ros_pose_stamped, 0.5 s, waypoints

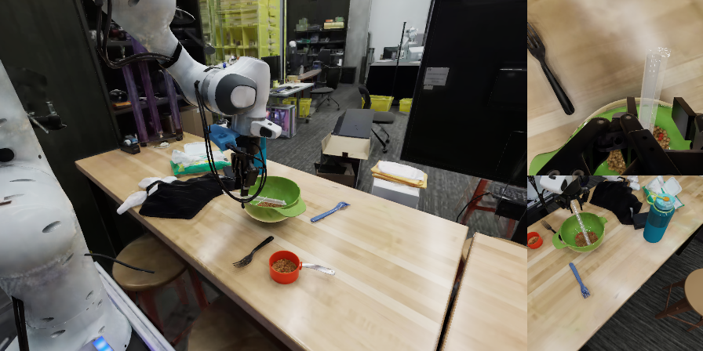R 443 -11 118, -15 7 -99, 43 90 0, 40. Camera -27 -459 497, 70 54 -46, 60 -80 -2
pose: {position: {x: 0.4430, y: -0.0113, z: 0.1183}, orientation: {x: -0.218, y: -0.972, z: -0.017, w: 0.082}}
gripper: {position: 0.0399}

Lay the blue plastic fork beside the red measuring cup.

pose: {position: {x: 0.4904, y: -0.0616, z: 0.1557}, orientation: {x: -0.218, y: -0.973, z: -0.017, w: 0.077}}
gripper: {position: 0.0502}
